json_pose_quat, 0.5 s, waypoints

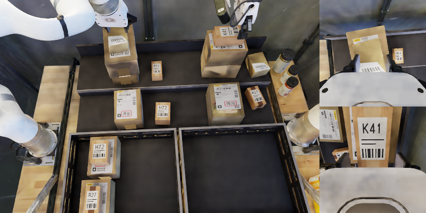R 289 -245 327, -1 -7 -100, 100 2 -1, 77. L 292 183 352, 34 -2 -94, -7 -100 0, 54. Camera -321 50 988, 43 0 -90, -4 -100 -2
{"right": {"position": [0.289, -0.245, 0.327], "rotation": [0.021, 0.701, 0.713, -0.027], "gripper": 0.077}, "left": {"position": [0.292, 0.183, 0.352], "rotation": [0.004, 0.984, -0.035, 0.175], "gripper": 0.054}}

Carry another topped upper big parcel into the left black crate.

{"right": {"position": [0.288, -0.307, 0.337], "rotation": [-0.054, 0.701, 0.710, 0.044], "gripper": 0.048}, "left": {"position": [0.290, 0.062, 0.358], "rotation": [0.076, 0.920, -0.338, 0.182], "gripper": 0.000}}
